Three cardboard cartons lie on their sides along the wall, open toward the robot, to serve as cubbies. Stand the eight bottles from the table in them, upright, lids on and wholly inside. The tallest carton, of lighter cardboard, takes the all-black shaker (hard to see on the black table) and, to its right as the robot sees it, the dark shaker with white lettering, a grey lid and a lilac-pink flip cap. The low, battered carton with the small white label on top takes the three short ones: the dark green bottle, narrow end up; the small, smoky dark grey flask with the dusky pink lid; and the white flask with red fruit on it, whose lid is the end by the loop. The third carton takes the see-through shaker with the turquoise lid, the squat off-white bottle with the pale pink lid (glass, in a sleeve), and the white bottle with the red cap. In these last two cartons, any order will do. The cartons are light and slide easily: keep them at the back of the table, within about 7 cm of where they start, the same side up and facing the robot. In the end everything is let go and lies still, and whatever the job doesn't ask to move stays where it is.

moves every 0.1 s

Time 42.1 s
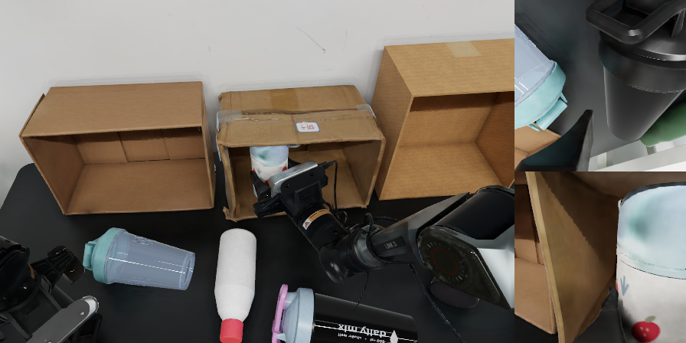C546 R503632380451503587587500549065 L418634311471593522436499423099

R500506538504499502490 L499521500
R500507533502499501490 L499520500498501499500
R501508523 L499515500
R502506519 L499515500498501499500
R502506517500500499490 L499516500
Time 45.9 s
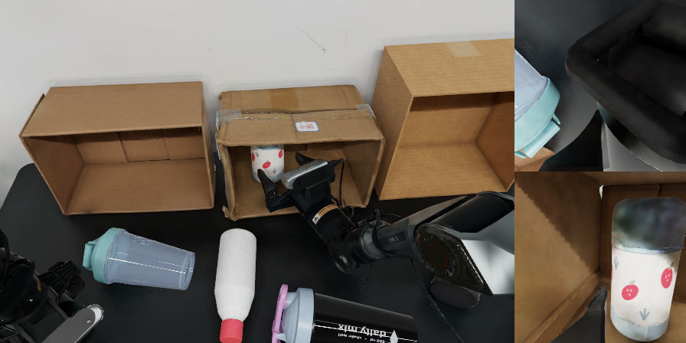C546 R509638385451502587587500549081 L419639310475594521439502421082

R510492466496502498500 L527466494509486491490
R509491465494503497500 L534471493509484487490
R507490463492503496500 L538474492508483485490
R509490467492502496500 L540475494508483483490
R513492471492503496500 L541474496508483483490
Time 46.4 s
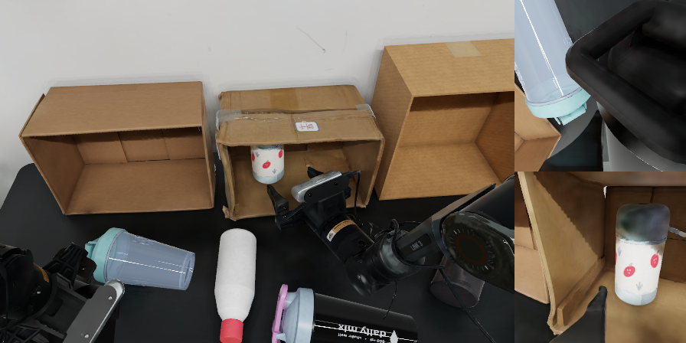C546 R513634371453513587588501547081 L433629308486595527459519411082

R511497481494502497500 L528480498506488488490
R516497482495503497500 L529480502506488487490
R522496481495503496500 L533478506507487486490
R519496484496502497500 L529480507507490488490
R523495484496503497500 L531479510508489486490
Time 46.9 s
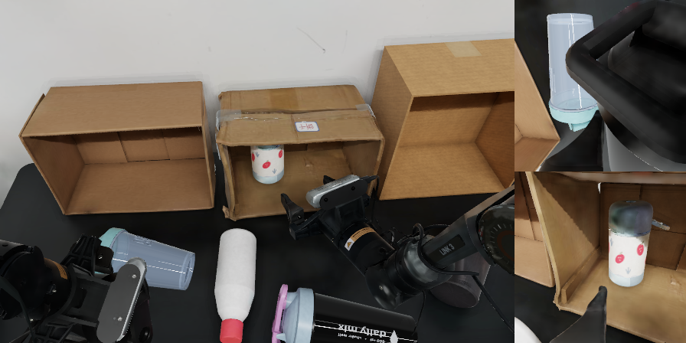C546 R519632363455520587589501545081 L445624307497595530478529407082

R528495484496503497500 L535478512508488485490
R525496487496503498500 L530479511507490487490
R527495485496503498500 L533478514508489485490
R528494482496503498500 L536477516509488484490
R523496484496503498500 L531478516508490486490
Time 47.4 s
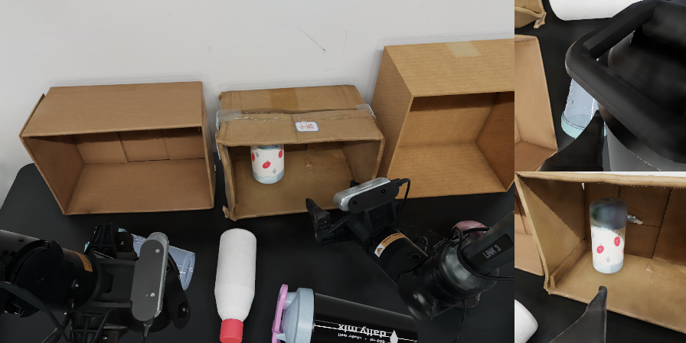C546 R530628357460525588591500541081 L457620310508593535497536407082

R524496484496503498500 L533477519509490484490
R526496482495503498500 L537476520509489483490
R524497484496503498500 L533479518508491485490
R525497483495503498500 L535479520508490484490
R527495482495503498500 L538480522508489482490
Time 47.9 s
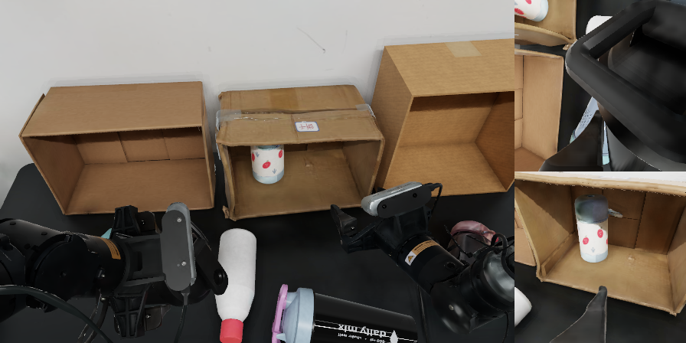C546 R540625351464530588593500537081 L469615314520588543515540410082

R524496484496502498500 L533481520507491484490
R525497483496502498500 L535480523508490483490
R527496481496503498500 L538479524508490481490
R523497484496503498500 L534480522507491483490
R524498482496503498500 L535478524507491482490
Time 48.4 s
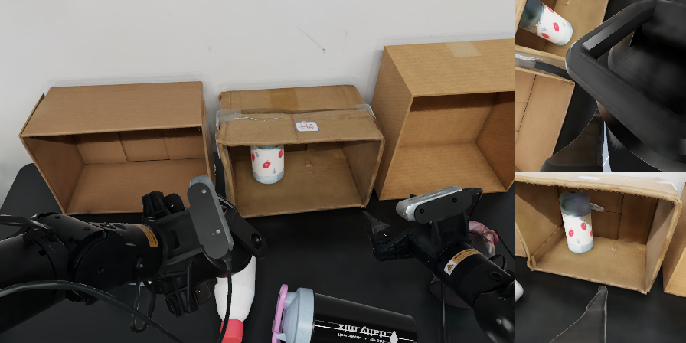C546 R550622344468535588594500534081 L481612321530581550534540415082

R526498480495503498500 L538477525507490481490
R523499482496502498500 L533479522507491483490
R514501489497501499500 L535479524507491481490
R505502495 L537479526508491480490
R501502497 L532480523507493483490
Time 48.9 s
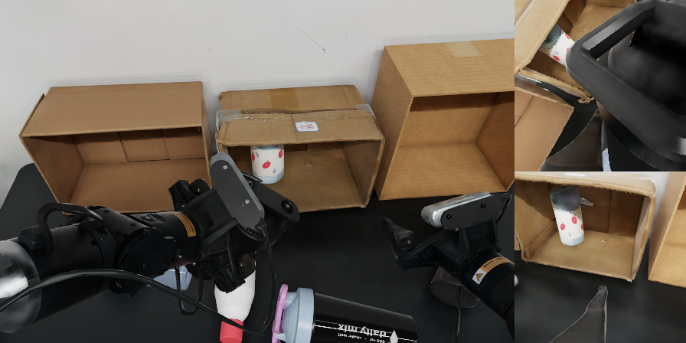C546 R556621340471537588595499532081 L492611327538574556550535421082

R501503498 L534482525507492480490
R501503498 L537485527506491478490
R501503498 L531485523506493482490
R501503498 L531488525506493480490
R501502499 L533491528506492478490
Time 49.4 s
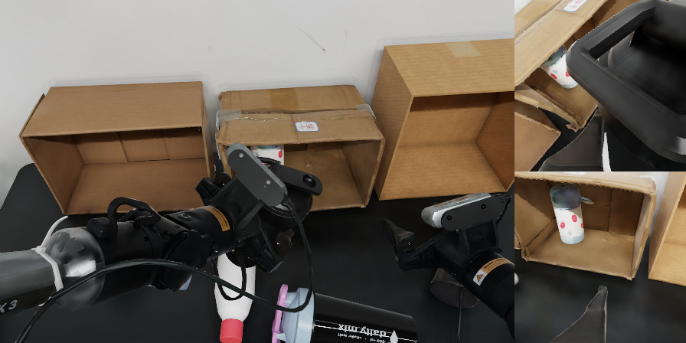C546 R556621340471538588595500532081 L504612336546563563567523429082

L528490523506494481490
L526495523506495481490
L525501525506494479490
L522500523506495481490
L517504520506496483490
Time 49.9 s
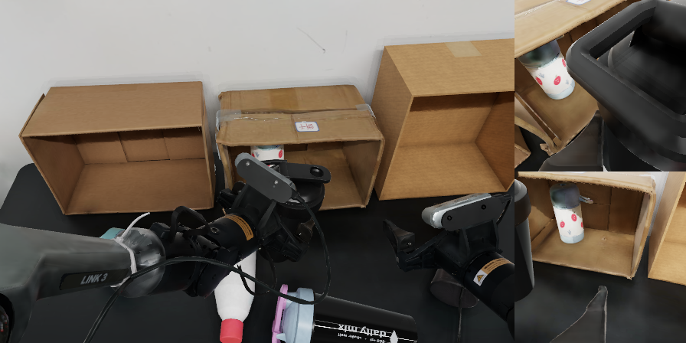C546 R556622339471538588595500532081 L511621343551553568577509436082

L514504517507497486490
L512504516507498487490
L510500513506498489490
L509496510506499491490
L508492509506500492490
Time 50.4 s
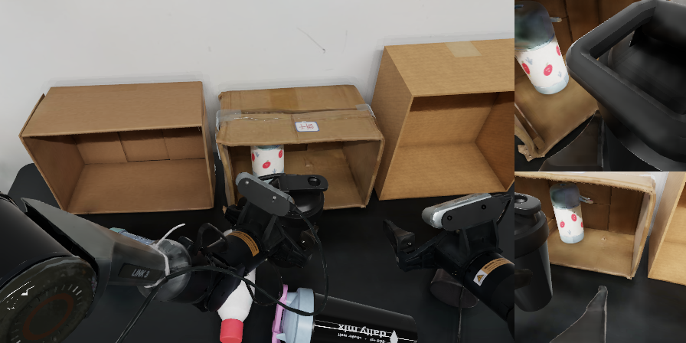C546 R556622339471538588595500532081 L513630346553548570579502439082

L507491508506500493490
L507490508506500494490
L506489508506500495490
L506489507506500495490
L506492506505500495490
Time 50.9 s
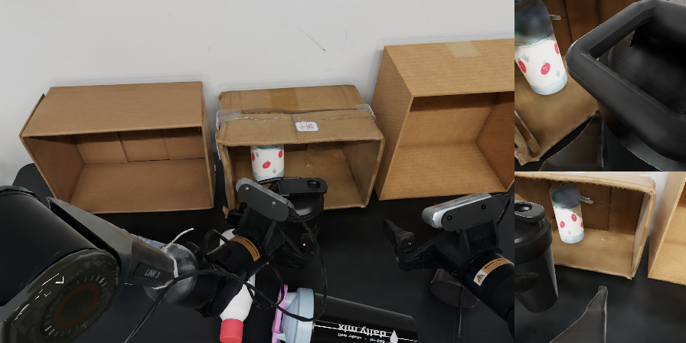C546 R556622339471538588595500532081 L514632347554544572580501440082

L505494506504500496490
L504493505503500497490
L503493504502500497490
L503493503502500498490
L503493503502500498490
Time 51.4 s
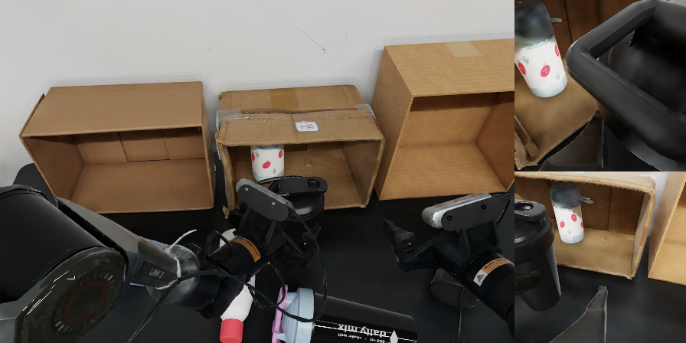C546 R556622339471538588595500532081 L514632348554543572580500440082

L503493503502501498490
L503493503502501498490
L503493502
L503493502
L502494502
L502494502
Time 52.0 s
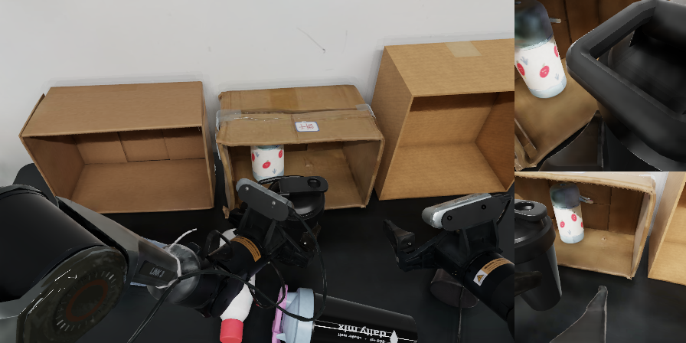C546 R556622339471538588595500532081 L514632348555542572580500440082

L502494502
L501495502
L501496501
L500497501
L500498500
